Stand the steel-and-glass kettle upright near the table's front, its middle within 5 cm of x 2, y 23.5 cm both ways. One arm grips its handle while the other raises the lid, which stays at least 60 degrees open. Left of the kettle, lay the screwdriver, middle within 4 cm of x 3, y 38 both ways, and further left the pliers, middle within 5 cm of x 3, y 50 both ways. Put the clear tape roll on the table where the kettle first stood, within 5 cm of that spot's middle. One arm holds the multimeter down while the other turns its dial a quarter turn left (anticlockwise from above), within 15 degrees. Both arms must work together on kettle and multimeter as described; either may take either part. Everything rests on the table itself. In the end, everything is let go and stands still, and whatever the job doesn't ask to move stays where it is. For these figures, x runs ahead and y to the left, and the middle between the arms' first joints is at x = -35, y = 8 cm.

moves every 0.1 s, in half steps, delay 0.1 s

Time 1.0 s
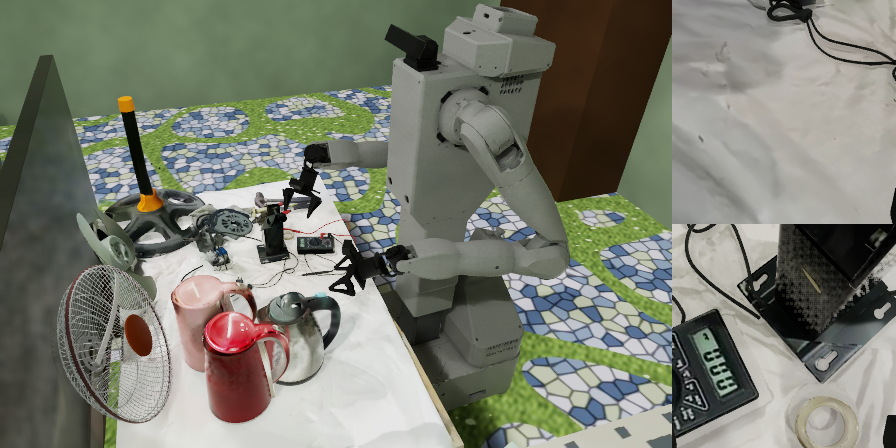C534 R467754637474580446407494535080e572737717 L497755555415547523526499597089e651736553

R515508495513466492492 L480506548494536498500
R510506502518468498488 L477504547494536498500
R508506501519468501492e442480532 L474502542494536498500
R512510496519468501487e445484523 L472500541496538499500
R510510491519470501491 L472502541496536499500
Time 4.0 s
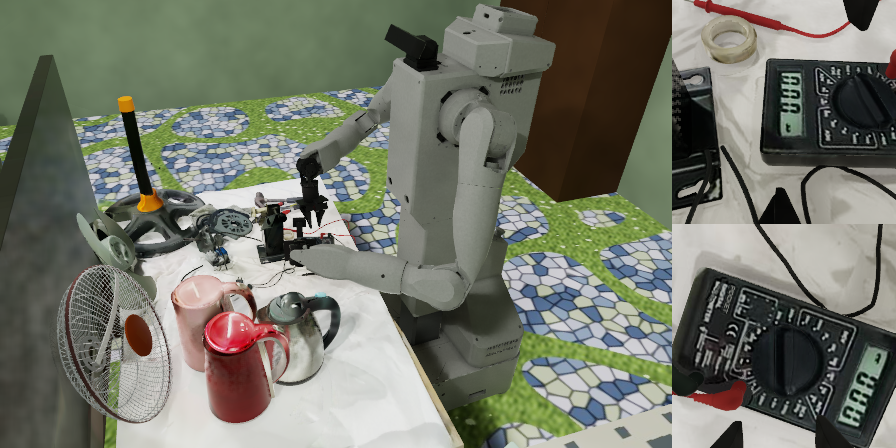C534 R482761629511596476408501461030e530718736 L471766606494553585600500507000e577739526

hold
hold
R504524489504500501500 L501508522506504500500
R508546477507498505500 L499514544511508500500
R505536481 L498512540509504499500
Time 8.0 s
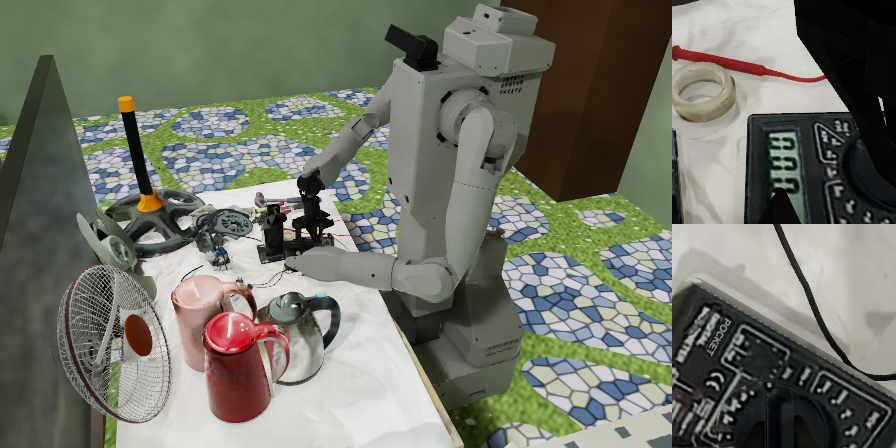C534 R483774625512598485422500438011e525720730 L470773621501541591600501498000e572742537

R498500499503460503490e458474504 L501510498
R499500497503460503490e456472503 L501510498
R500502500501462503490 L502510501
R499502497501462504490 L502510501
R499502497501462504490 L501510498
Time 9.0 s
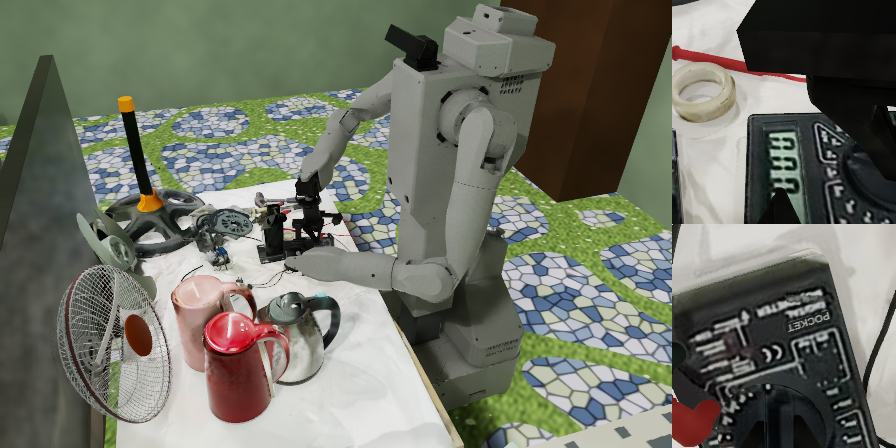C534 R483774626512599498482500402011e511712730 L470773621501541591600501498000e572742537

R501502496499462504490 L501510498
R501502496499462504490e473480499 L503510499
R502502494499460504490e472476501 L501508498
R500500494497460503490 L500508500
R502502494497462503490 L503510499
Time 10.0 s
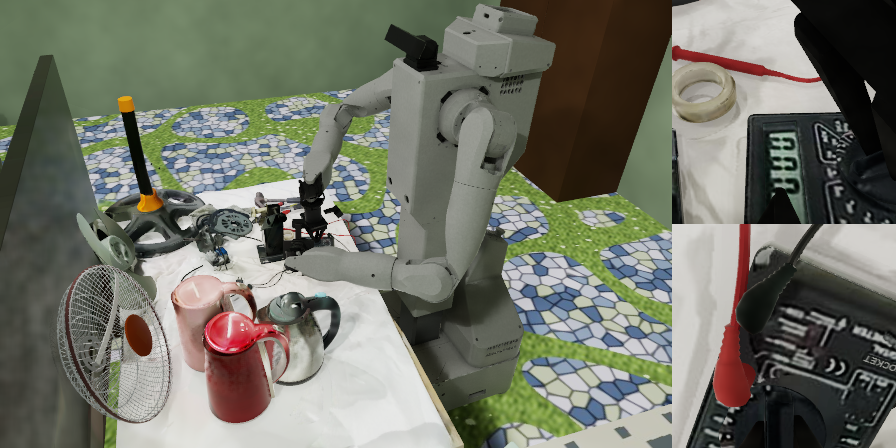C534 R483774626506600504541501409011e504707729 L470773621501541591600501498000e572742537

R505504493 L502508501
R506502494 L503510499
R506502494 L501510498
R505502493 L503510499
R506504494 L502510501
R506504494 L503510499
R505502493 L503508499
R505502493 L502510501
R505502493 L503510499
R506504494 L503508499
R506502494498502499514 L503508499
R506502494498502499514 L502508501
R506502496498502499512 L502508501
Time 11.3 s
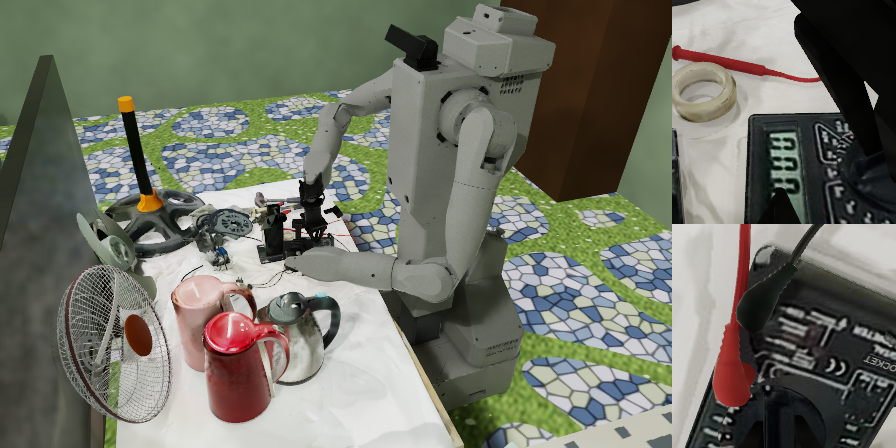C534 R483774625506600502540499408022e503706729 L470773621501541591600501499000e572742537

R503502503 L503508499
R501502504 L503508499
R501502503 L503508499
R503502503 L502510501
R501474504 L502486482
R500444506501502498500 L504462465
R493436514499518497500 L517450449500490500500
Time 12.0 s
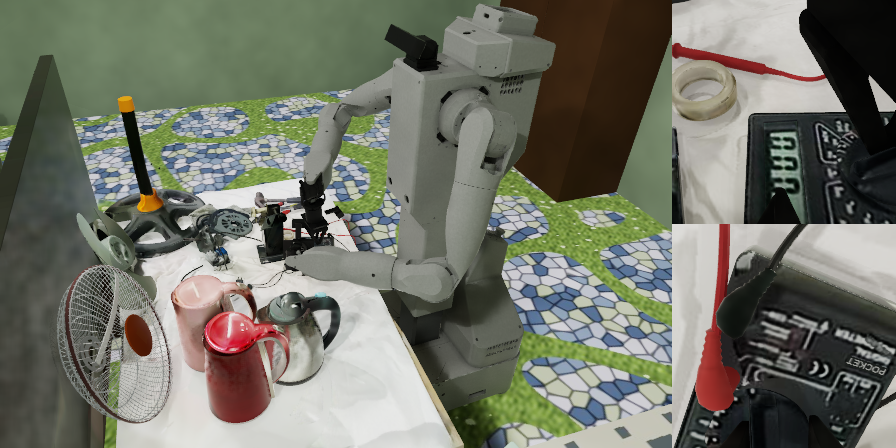C534 R486772625509600503540499408024e503705730 L471772620501543590600500499000e575742536

R472442524498532499500 L521448435502482501500
R469462533501538498500e491454531 L534462436504478501500
R476476536502538494500e491456531 L545476442503478499500
R473476533501538496500 L550478444503476499500
R469476531501538496500 L548472443504476499500
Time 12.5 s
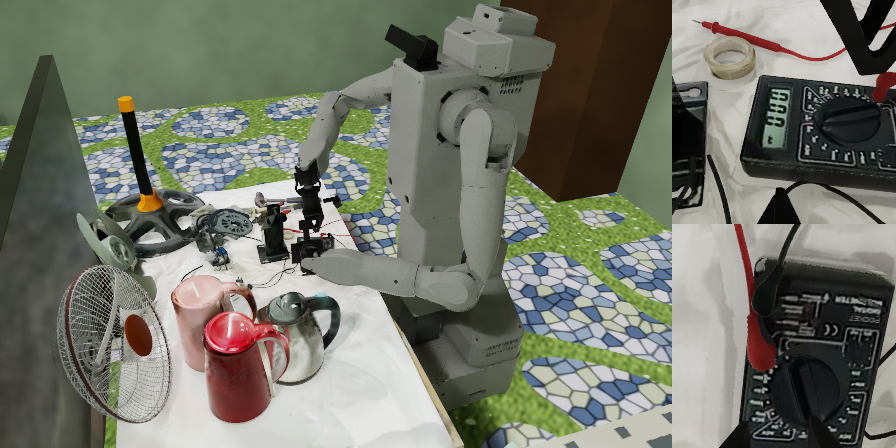C534 R482764631513599499509498400024e502698736 L477764604482544588598500520000e591741527

R473480533501538496500 L545470442504476501500
R477484534502538494500 L546472444502476501500
R481484536500538494500 L547472447503478499500
R481486536498538493500 L547472447504480499500
R481486536498538493500 L546474444504480501500
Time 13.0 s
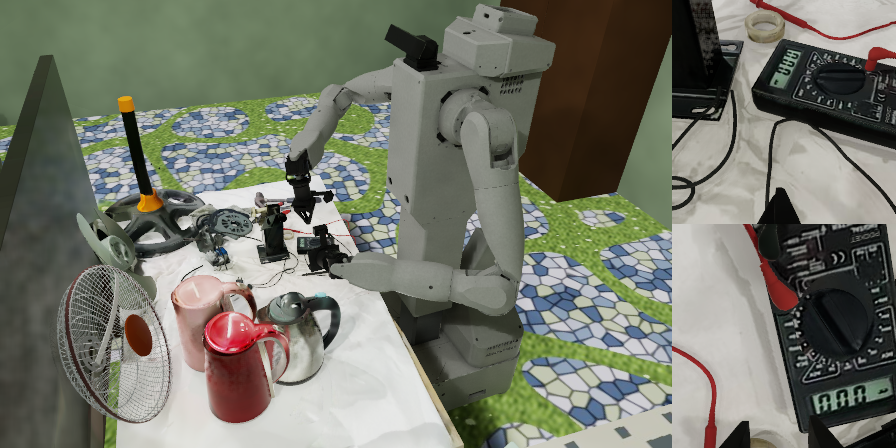C534 R476760637517598492475497403024e504692742 L486759588462543582591500542000e613739522

R478486537500538494500 L546474444504480501500
R479486535498538493500 L547474447504480499500
R480486533496538492500 L546474449503480499500
R480486537496538492500 L546474449503482499500
R482488538496538494500 L546474451504484501500
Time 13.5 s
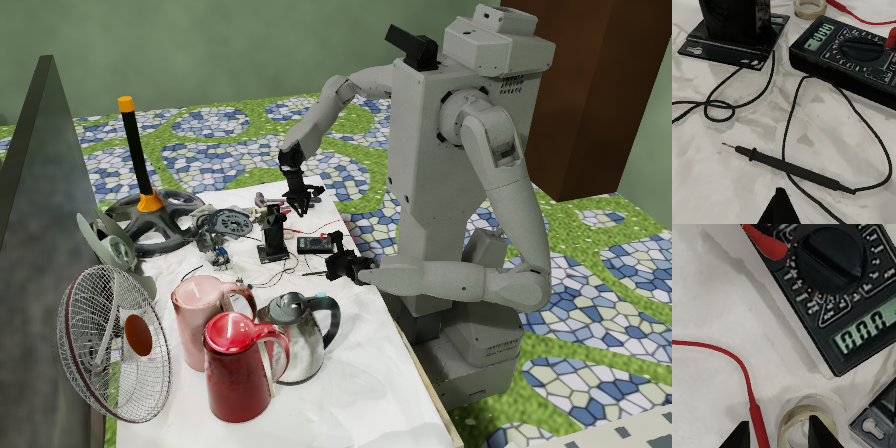C534 R470757643519597482443496418024e508685748 L495755572447543573581500559000e632733520

R482488538496538494500 L543474447504484501500
R482488538496536492500 L544474450504484501500
R481488536495536492500 L544474450504484501500
R480488533492538493500 L543474452504484499500
R481488536492538493500 L543476452504486499500
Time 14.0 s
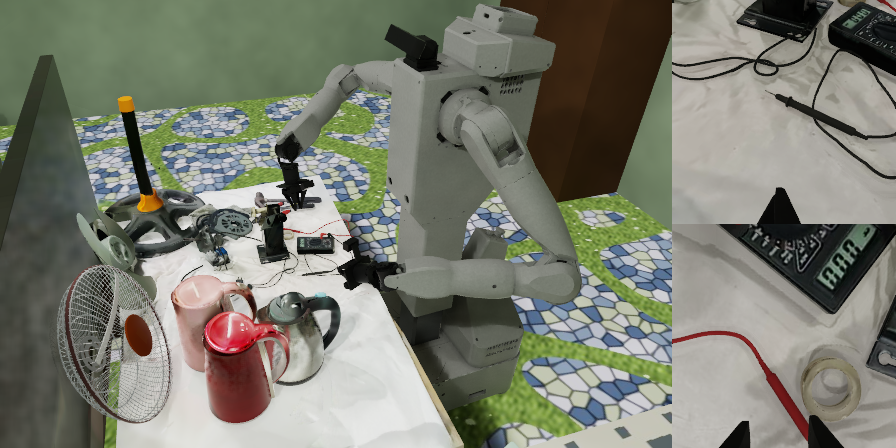C534 R465755649516594469419495442024e513676755 L504752556435543563569500572000e648726520

R484490539494536494500 L541474451504486501500
R483488536494536494500 L542474449502484501500
R481488534492536493500 L541474451504484501500
R479488535491536495500 L542472456504486501514
R479490535491536495500 L540472453504484501506
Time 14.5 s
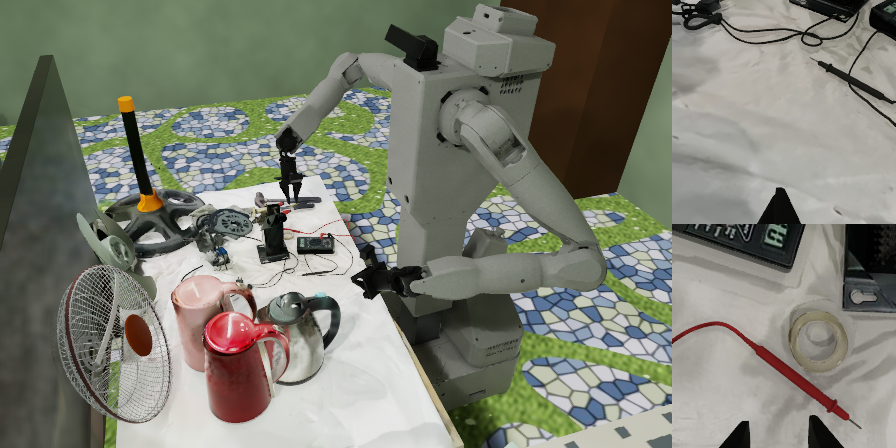C534 R460753656508590457404496473024e517666761 L514748541427544552558501582002e662718523

R479490535491536495500 L540468455505486504505
R477490534492536497500 L540468455505486504500
R477490534492536497507 L539470457505486504506
R478490532492536497507 L538466459506488506506e533498561
R476492532492536499508 L539464457506490506509e526506569
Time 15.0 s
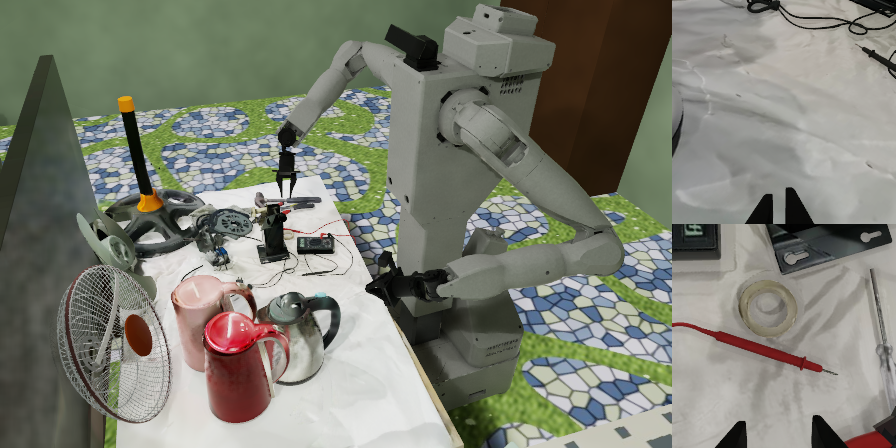C534 R453751663494585448400497507029e521656764 L524743526420543541546501589007e673712530

R478494530490534498505 L539464457506488506507
R476494530490534498508 L537460456504488508511
R472494530491536501506 L540460459505492508508e511510564
R471492528490536503509 L540458461505494508513e499524572
R473494526491534501507 L537456456507490511510
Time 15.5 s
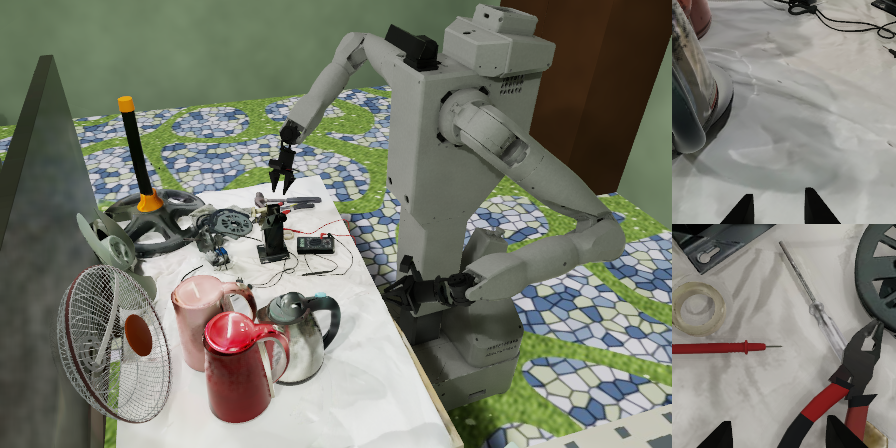C534 R446751671475581447408498540041e523650766 L535736514415539535538500593024e677713544

R471494526491536501510 L536454454505490510516
R470494525490536503507 L537456456505494510511e485526552
R470496523490534505510 L540456459503496510516e474538559
R468498523490534505507 L538454454504492512511e468542559
R474512514493526502507 L531456460504492512516
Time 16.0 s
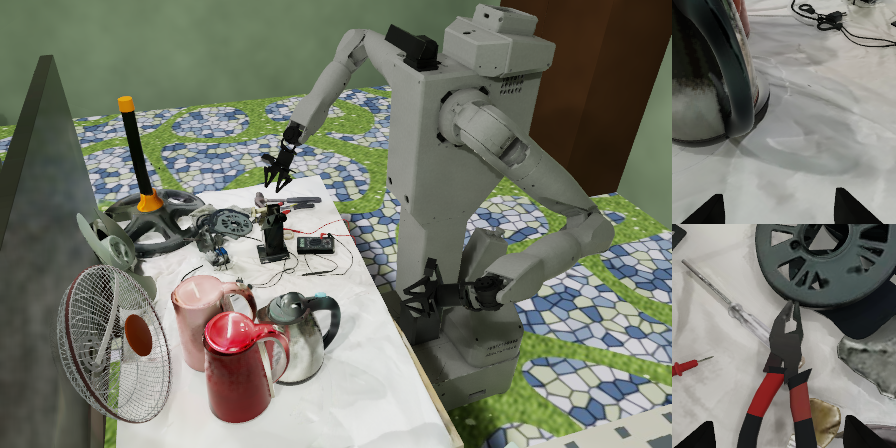C534 R438752678455576452427499568055e524648767 L546728501410533529531500595049e675718556

R480522503496516501500 L525462467503494510511
R484526492494512500500 L519466477503498510506e468530523
R494516487494506500500 L510474491502500507500e458540527
R498512489 L503474491501498509511
R497510490 L505474491501500509511
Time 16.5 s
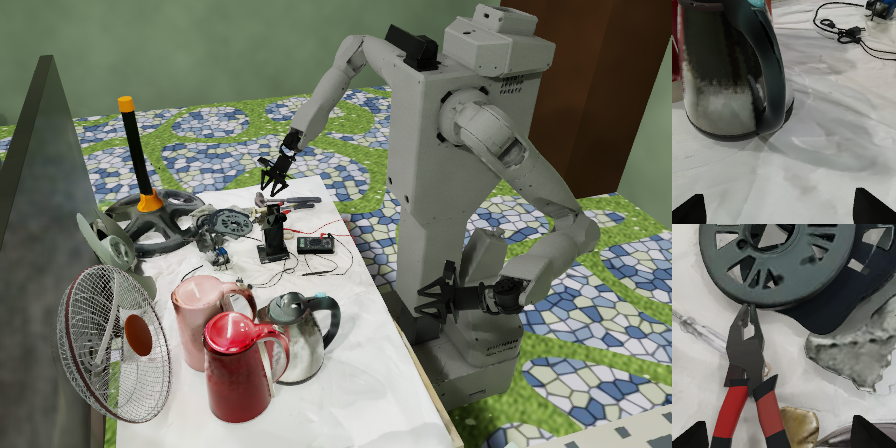C534 R434757679450575455433500575058e523653766 L550724494408529525526499596064e670724562

R494510494 L510474489502500507506e475522510
R497508490 L507476492e467528514
R499508491 L500476494502500507500
R498506493 L501478496500500506500
R496506492 L506478494
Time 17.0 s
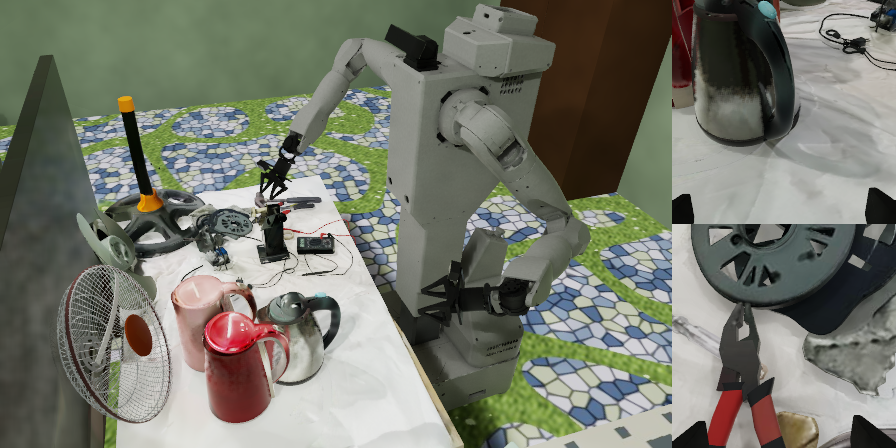C534 R433760679450575456434500575058e523656765 L553721491407528524525499597069e665728564

R497506490 L506478494e476518506
R499502491 L502480501500502506500e476518506
R501498492 L496482501499500508500
R500496494 L495484507500502506500
R499494496 L498486506
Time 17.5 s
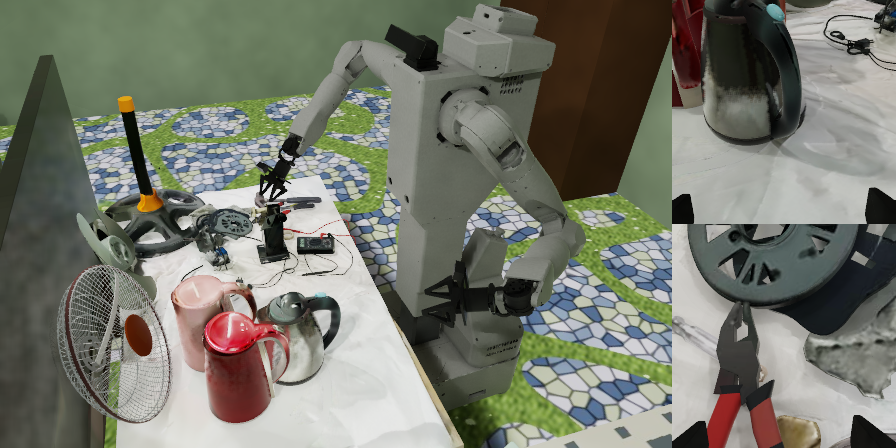C534 R433762678450574456434500575058e522658765 L554720489407527524525500597069e663729565

R499494496 L498486506
R499494496 L498486506
R499496496 L497490503
L497492503
L499494502
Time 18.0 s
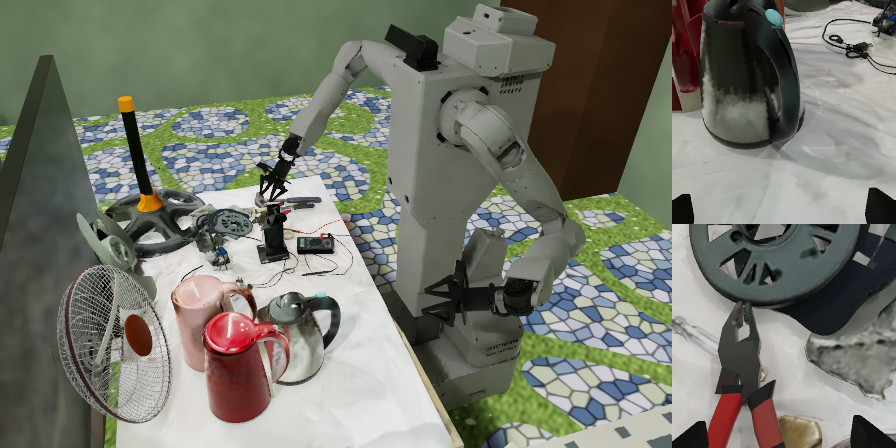C534 R433762678450574455434500575058e522658765 L554719490407526524525500597069e663729565

hold
hold
hold
R491516478506496494495
R482534455513494488495
R476542432512494485491
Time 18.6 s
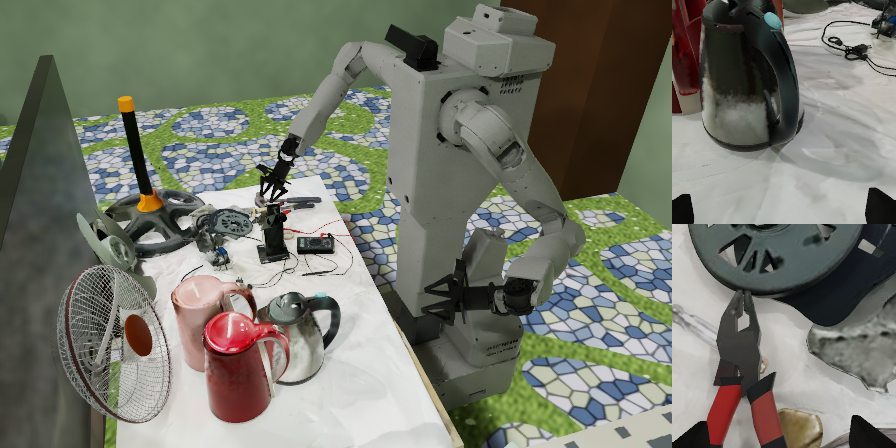C534 R433766677455580460432499573054e521663763 L554719490407526524525500597069e663729565

R473538422507494486494
R474536442505494491495
R476538461504496495500
R484534479
R491530490
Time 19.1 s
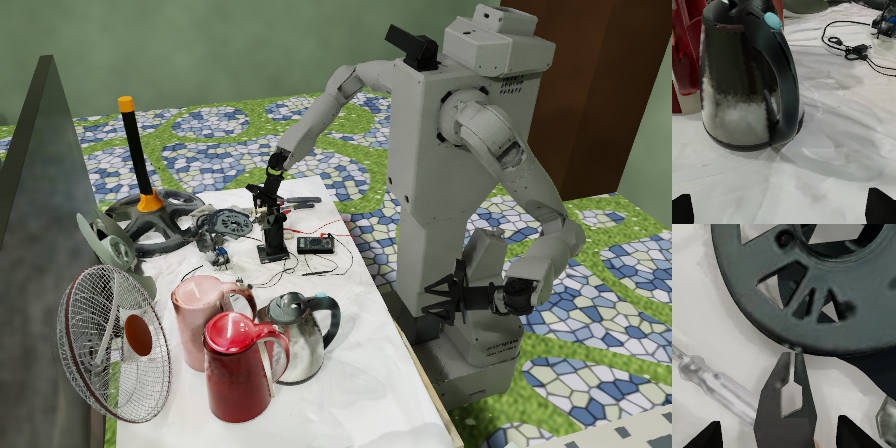C534 R428776664464585462429501570046e516680756 L554719490407526524525500597069e663729565

R498518495500500500460
R496506499499500502460
R496500499499500502469
R496498499499500502472
R496498499499500502471
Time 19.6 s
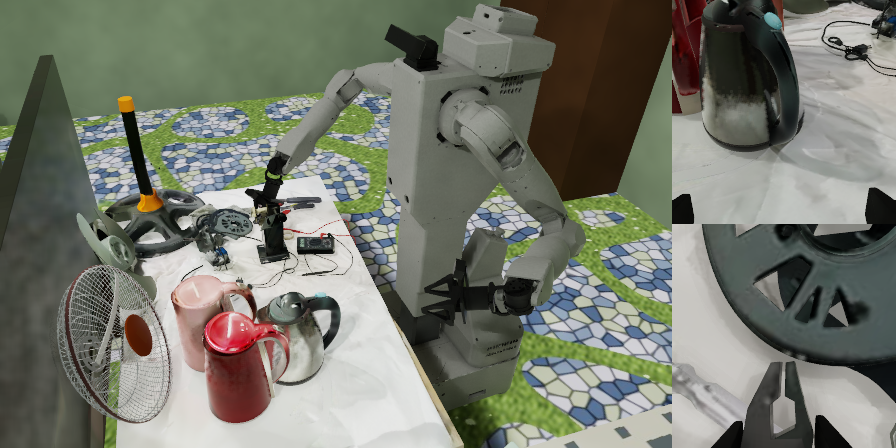C534 R428778664464585462429501570029e515682754 L554719490407526524525500597069e663729565

R496498499499500502471
R498478499
R500456500
R511438506
R513426511
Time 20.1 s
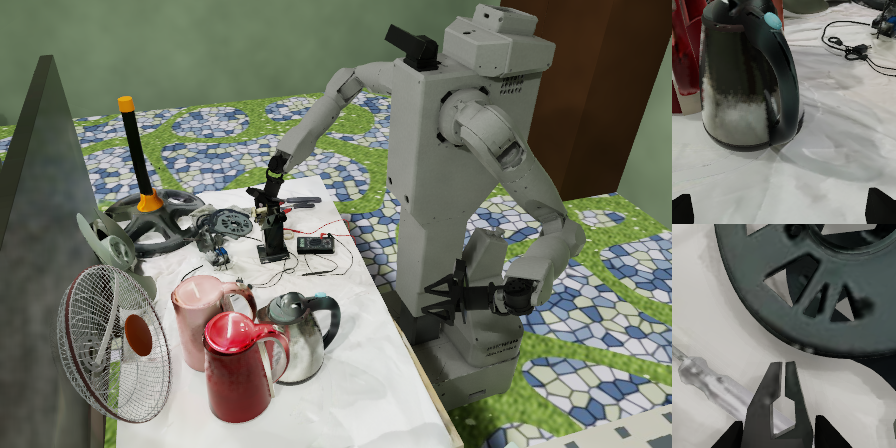C534 R430774664465585462429502570029e516679756 L554719490407526524525500597069e663729565

R518426515
R525432518
R517458511
R504480506
R498496499
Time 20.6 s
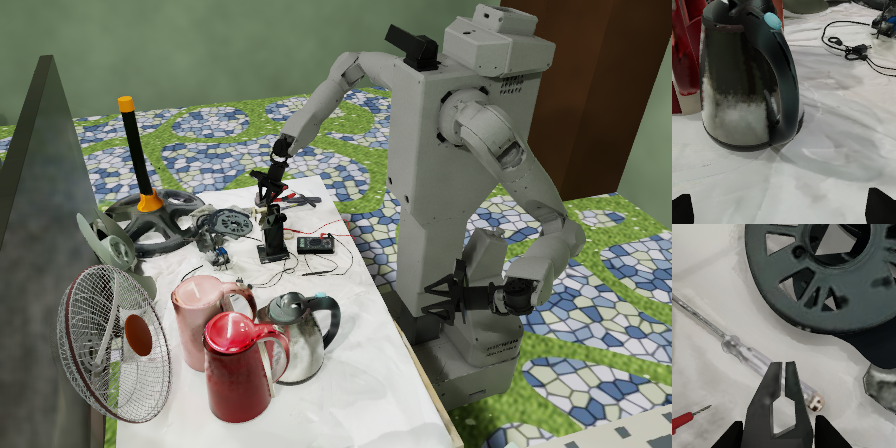C534 R433760667463585462429500570029e518668761 L554719490407526524525500597069e663729565

hold
hold
hold
R498496499
R498496499
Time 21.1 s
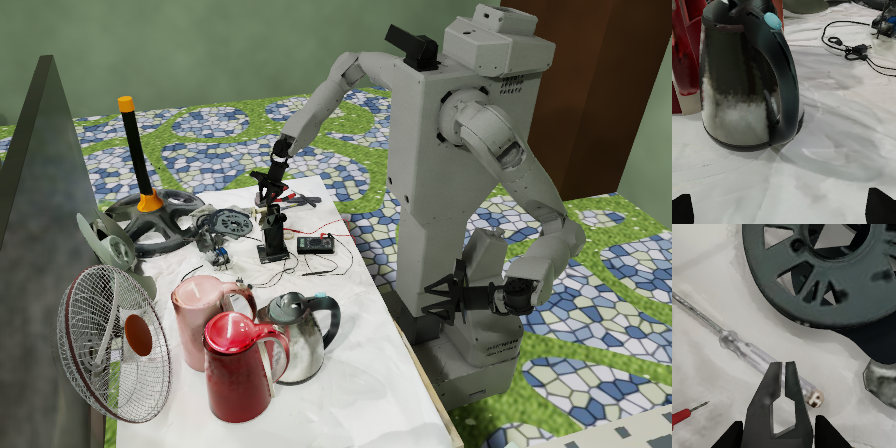C534 R433761667464585462429501570029e518667761 L554719490407526524525500597069e663729565

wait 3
R528498487
R556498476
R576498466498500499490
R577504475
R575506474
R570502470
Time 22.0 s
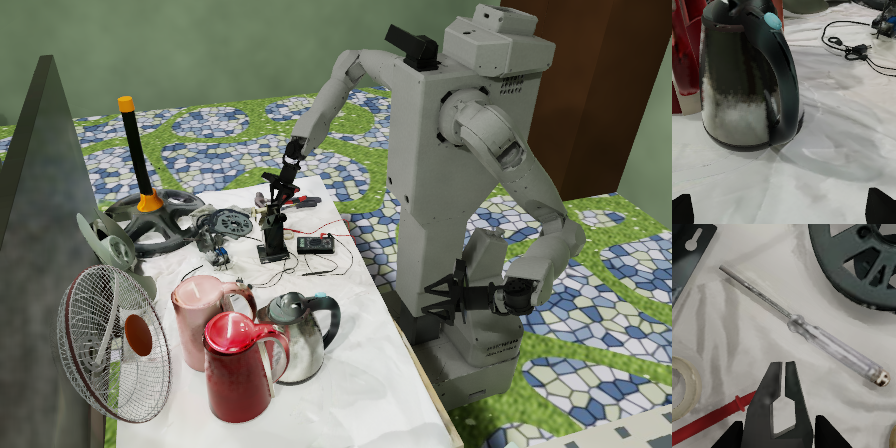C534 R448760660462585463430500571029e520666762 L554719490407526524525500597069e663729565

R567500463498498499490
R564500457498496499490
R563502450498492499490
R559504443498492499490
R555504437498490499490
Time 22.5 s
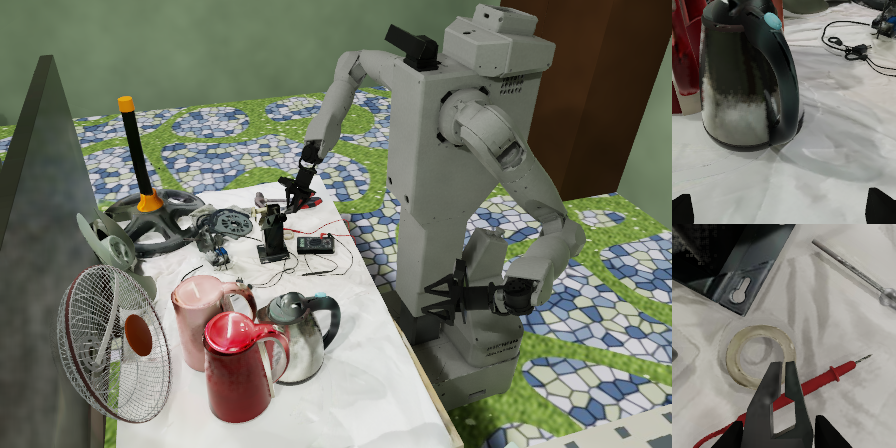C534 R462759650463585462428500569029e520669761 L554719490407526524525500597069e663729565

R552502434498488499490
R546502432498488499490
R543500428498486499490
R539498427497486501490e500570470
R536496426497486501490e499572468
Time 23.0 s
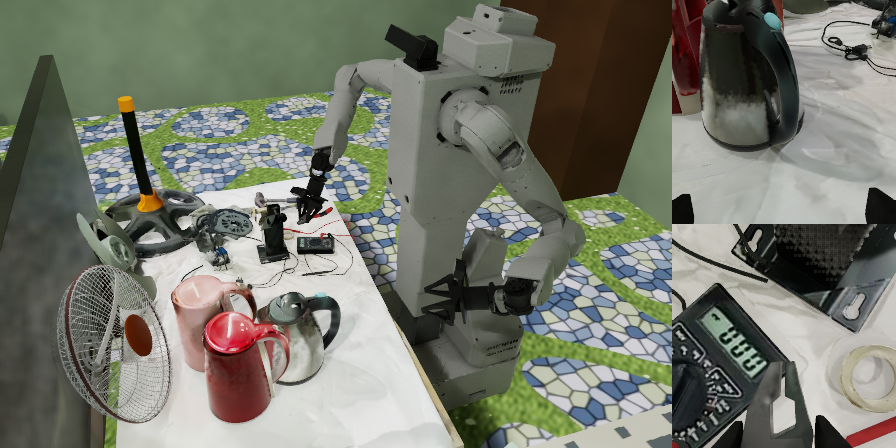C534 R472759634468585458421500561029e519682756 L554719490407526524525500597069e663729565

R540502425498486499490
R552510427499484496490
R539496423497486501490
R528490423497486503490
R532494422497486501490
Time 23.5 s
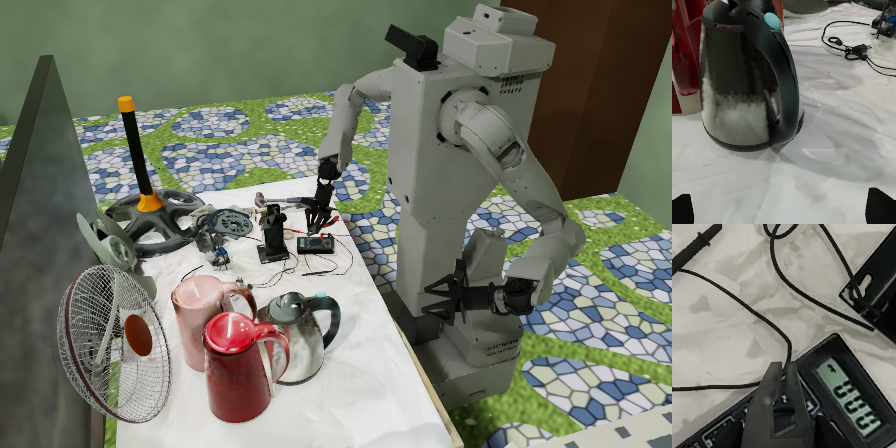C534 R481760617472585455414500551029e517697747 L554719490407526524525500597069e663729565

R536496424498486499490
R534496423498486499490e466538447
R532496424497486501490e460530447
R525492424497486501490
R522490423497488503490
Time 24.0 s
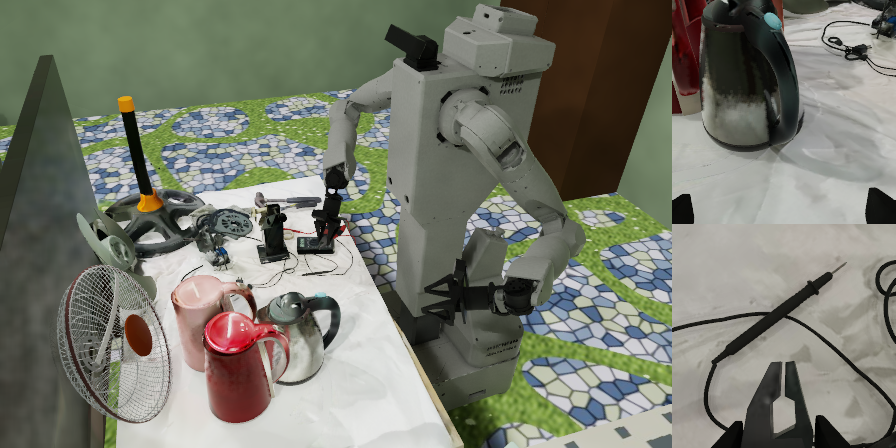C534 R491761601480585452409501541029e512707735 L554719490407526524525500597069e663729565

R529492421497488503490
R538500424498486499490e458524434
R538500424498486499490e450514433
R525494420499488502490e448514426
R513488417498490506490
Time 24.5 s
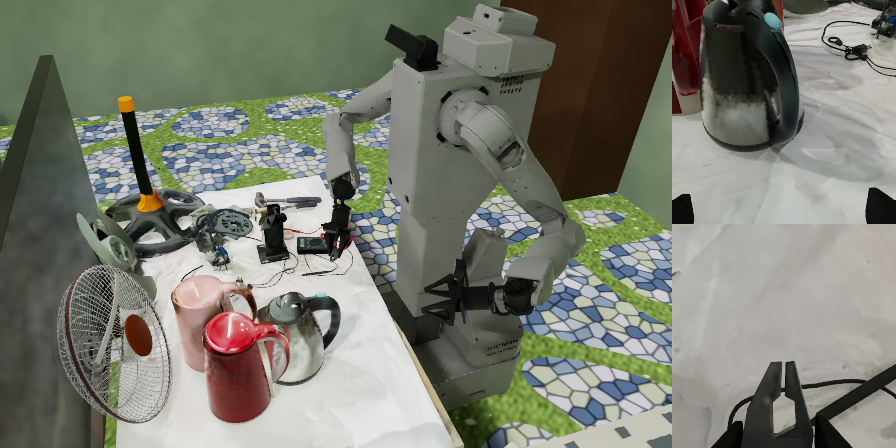C534 R499762585484585450405501531029e505715720 L554719490407526524525500597069e663729565

R524490415497490501490
R537500422499488497490
R538504424499488497490e462508422
R534500425498490499490e454498422
R520494422499492504490
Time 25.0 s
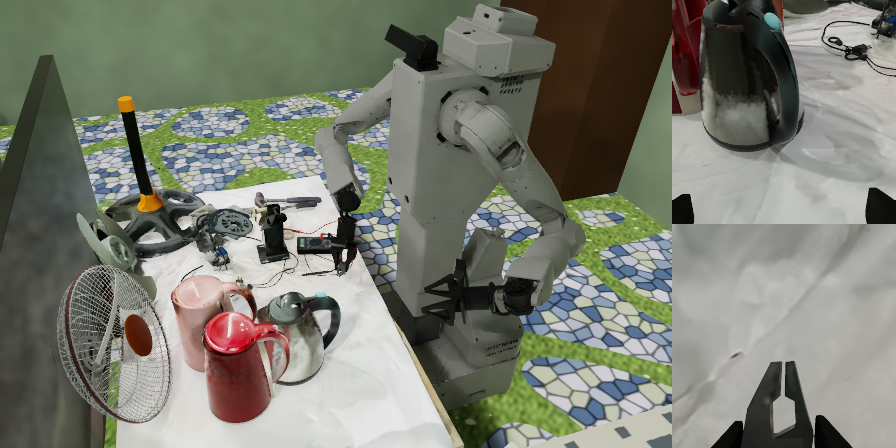C534 R507763568491586450403503523029e498720702 L554719490407526524525500597069e663729565

R514490416498492506490
R529496419500492500490e470500413
R537502422501492498490e466492413
R527498420499490502490
R516492416497494503490
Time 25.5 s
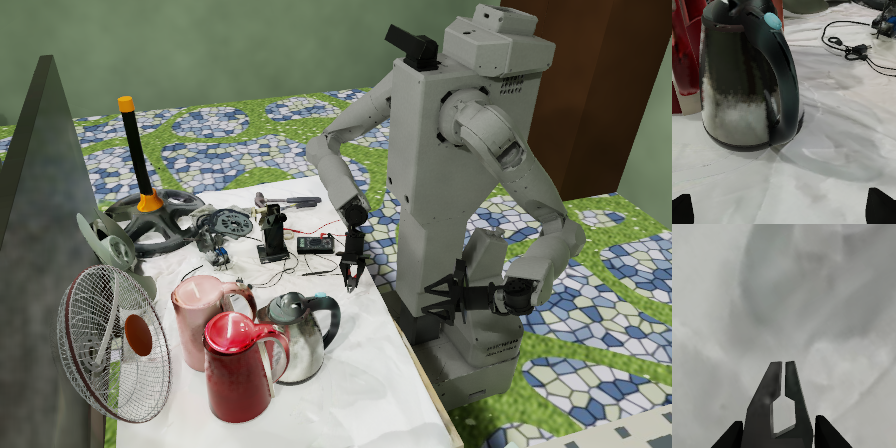C534 R512763549492586449401501517029e491720682 L554719490407526524525500597069e663729565

R524500422499494502490
R534504425500492500490e476482413
R534504425500492500490e468470412
R523496419499492502490e471468409
R515488412497494503490
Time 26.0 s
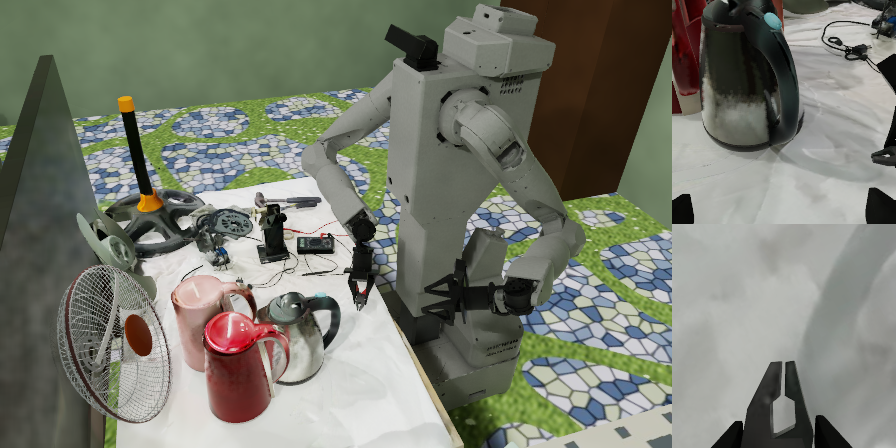C534 R518765532494586450401501512029e488718663 L554719490407526524525500597069e663729565

R523494419499492502490
R536502426500492500490e495476415
R536504426500492500490e493468413
R527496420499492502490
R519492418499494504490
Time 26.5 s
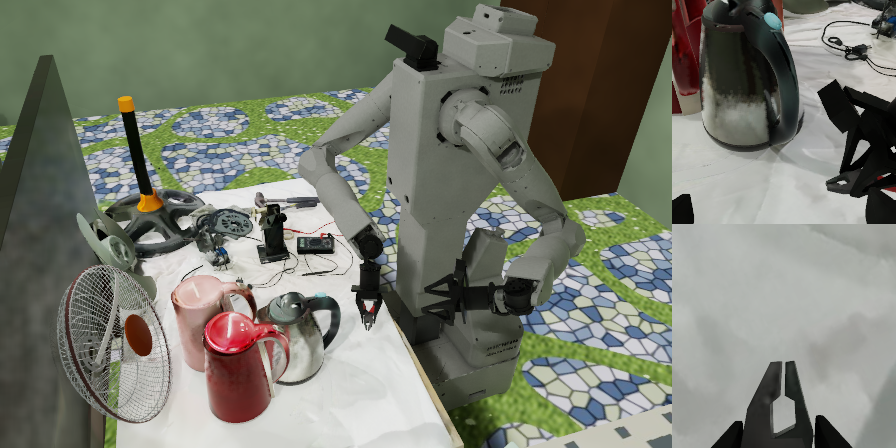C534 R524766514497587450400501507029e488713643 L554719490407526524525500597069e663729565

R527498420499492502490
R534502425500492500490e517476419
R532502424500492500490e519474420
R526502422499494502490
R520506420499494502490
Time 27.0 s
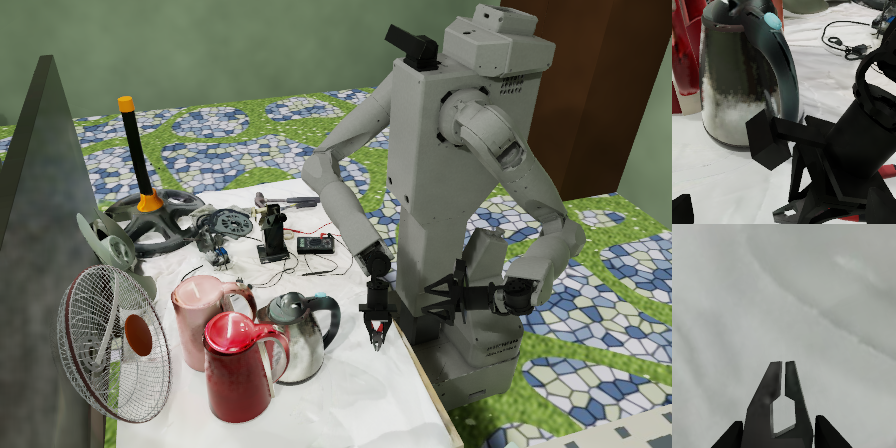C534 R529768496500587451400501502029e492709625 L554719490407526524525500597069e663729565

R521518425
R516522431
R508512454
R507512464501498503490
R503518467
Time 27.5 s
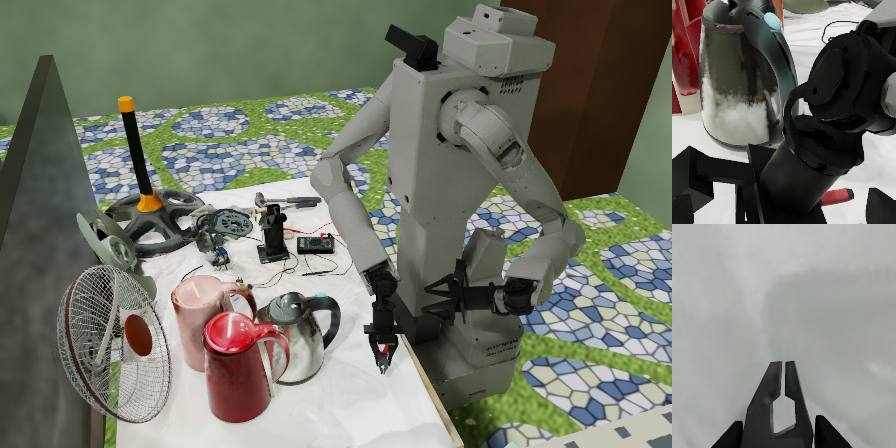C534 R533772483502587451400502500029e500707612 L554719490407526524525500597069e663729565

R499520468e534508472
R504512472e531512479
R508508479
R514516490
R511516493
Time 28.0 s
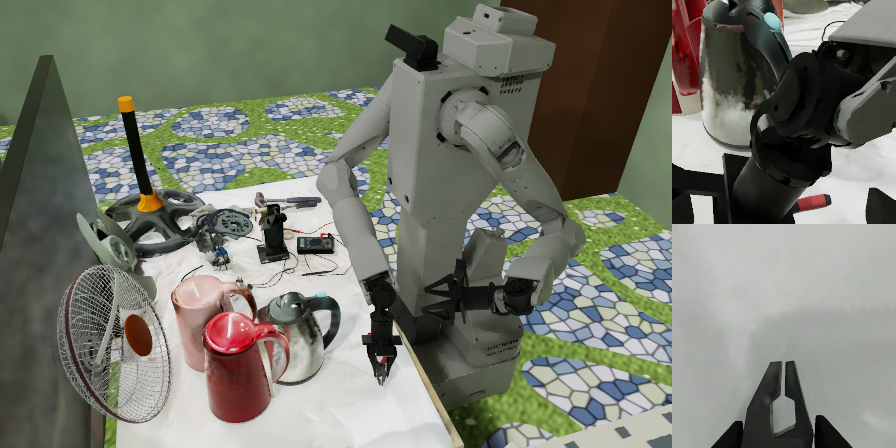C534 R531776478500588452400500500029e504707607 L554719490407526524525500597069e663729565

R506516496
R504516495e520516499
R506516496e522518499
R510512495
R515510499503498499521
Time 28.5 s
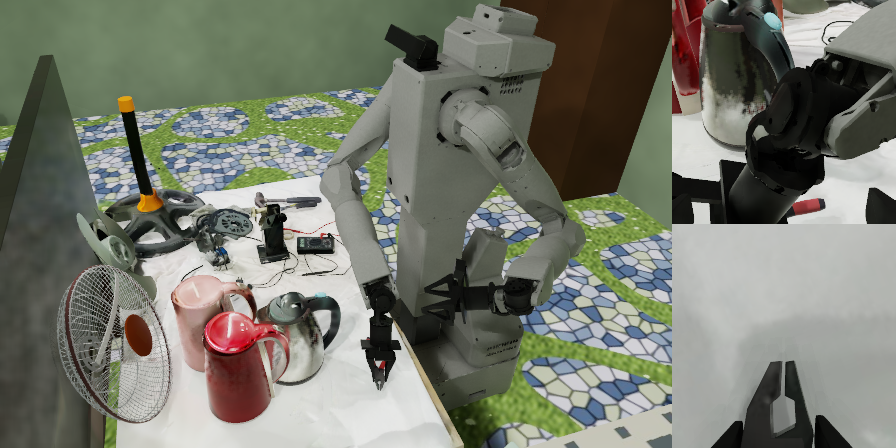C534 R530779477500588452400500500029e507709607 L554719490407526524525500597069e663729565

R511502498500498500521
R509502499500498500519
R504504501
R503506503
R501504503
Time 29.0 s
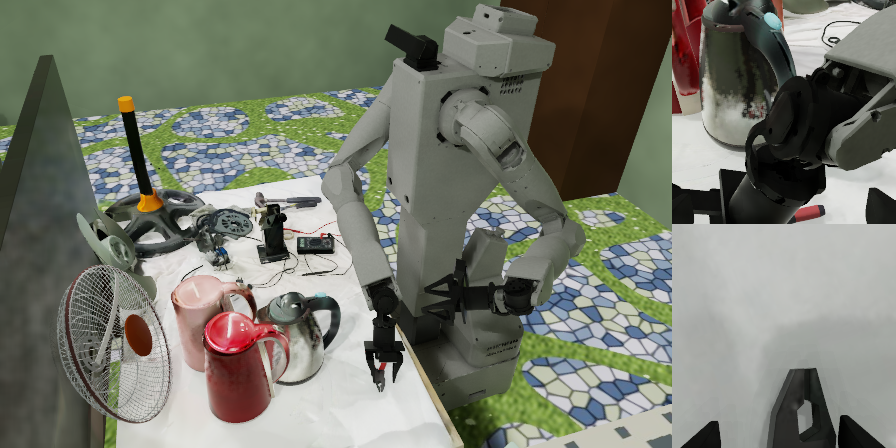C534 R532779476500587451400500500048e507710607 L554719490407526524525500597069e663729565

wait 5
R501474509
R498446516
R496434528496502499500
R481440540496506501500
R478464560496508499500
R477478570494508498500
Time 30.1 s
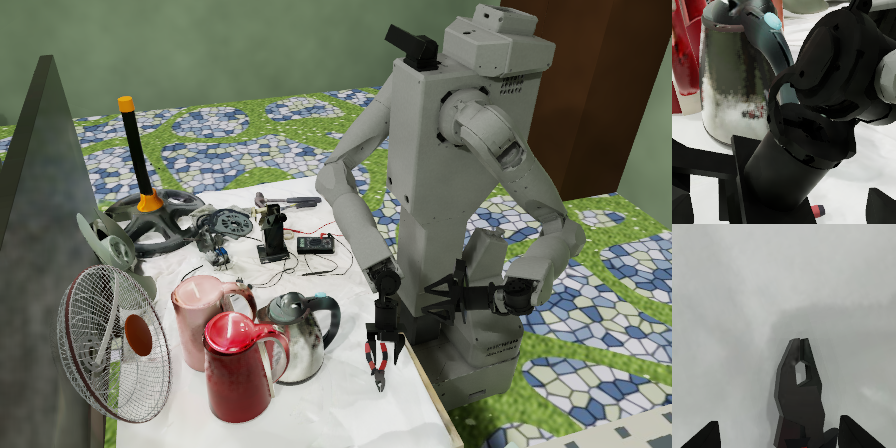C534 R531764483498586449400499502048e501711615 L554719490407526524525500597069e663729565

R481488576494510498500e454508575
R483492577494510498500e452502574
R479488575494508500500
R467480567491508501500
R470488570494508500500
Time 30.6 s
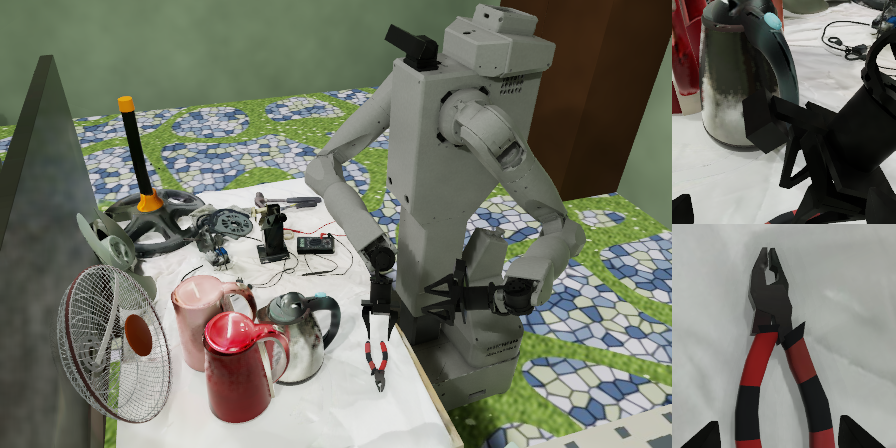C534 R527760501495583444400500508048e492713632 L554719490407526524525500597069e663729565

R471494575497506501500e463492572
R475496574e461486571
R471494573498500499500
R458488568
R460492570
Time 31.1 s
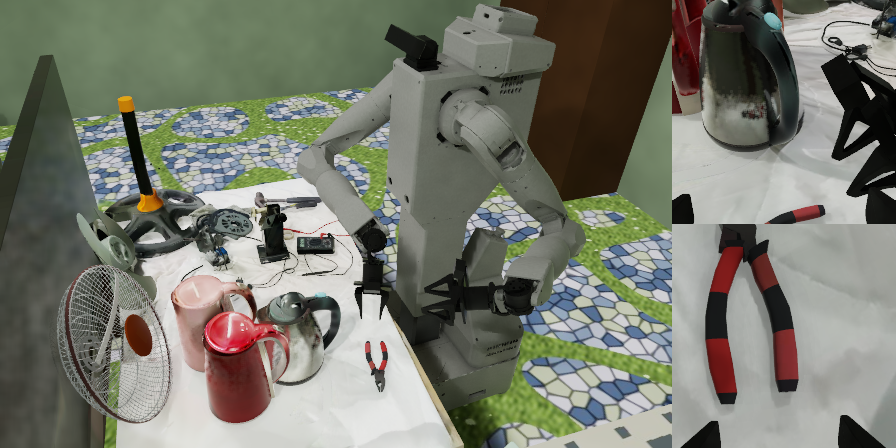C534 R523759518495582443400501509048e485712650 L554719490407526524525500597069e663729565

R461496571501500503500
R465496568500496500500
R462496569
R457496572501498503500
R461498573
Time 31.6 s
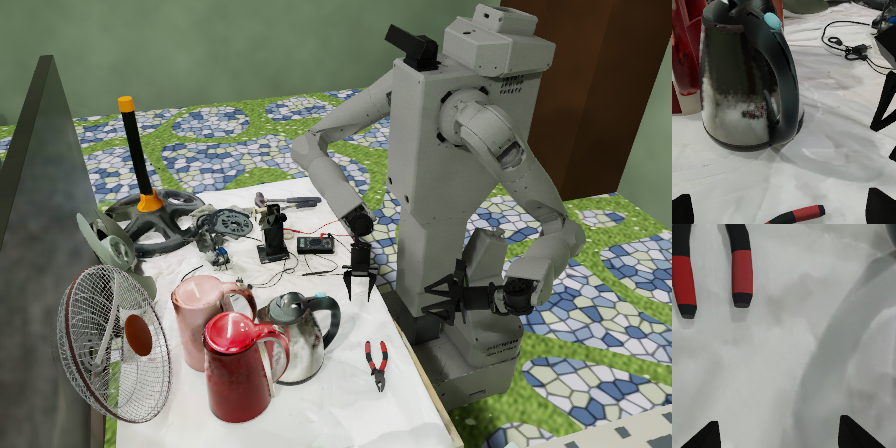C534 R516758535497582443400501507048e479707667 L554719490407526524525500597069e663729565

R463496572501498503500
R464496570502496501500
R462496569
R458494570501498503500
R461494571
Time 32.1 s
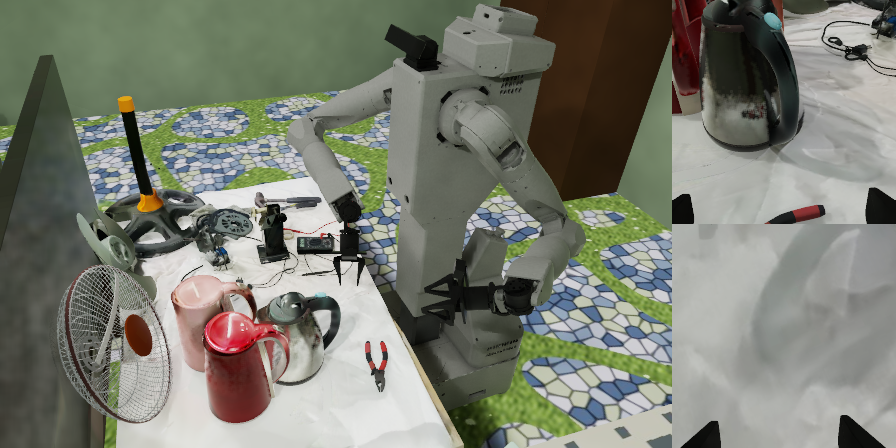C534 R509758552500583444400501502048e476700685 L554719490407526524525500597069e663729565

R461496571501498503500e509482582
R462496569499498502500e514484584
R463498572500498500500
R470502576
R465498572502498501500e521476578
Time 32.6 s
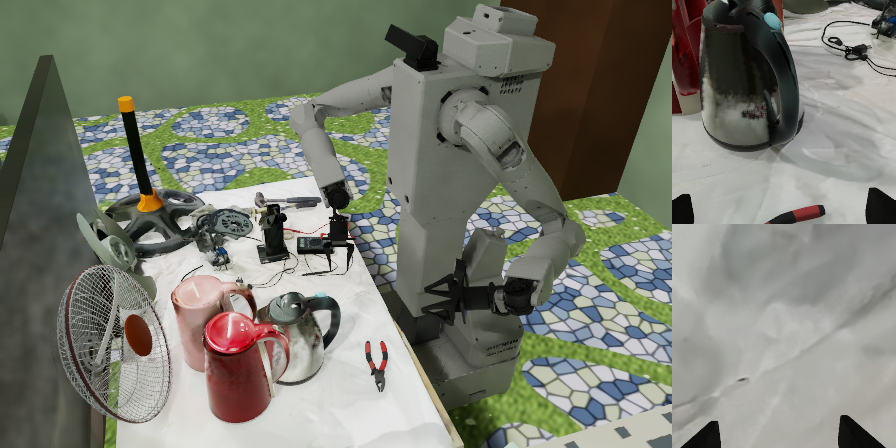C534 R503758569503583445400502498048e477694703 L554719490407526524525500597069e663729565

R459490566e525480577
R461496571501500503500
R474506578504496499500
R469500574
R456488567499500502500e537478573
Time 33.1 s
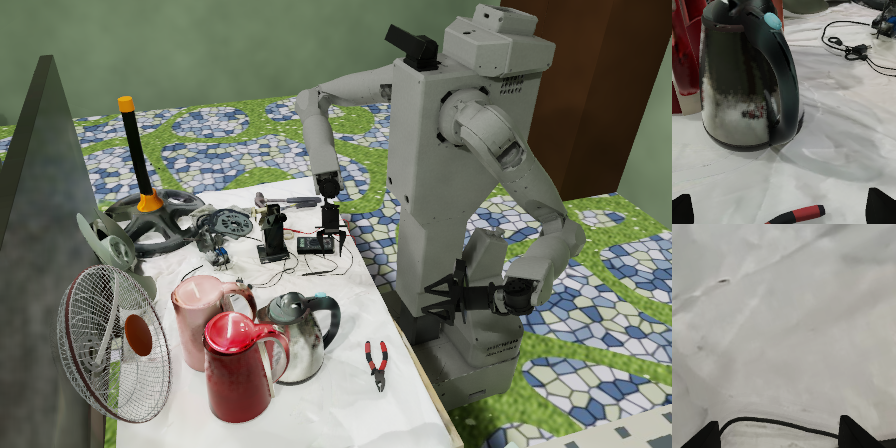C534 R496758586505584446400502494048e482687720 L554719490407526524525500597069e663729565

R458488568499498502500e544484573
R470502576
R481512580503498497500
R470498572502496501500
R462494569e543476558
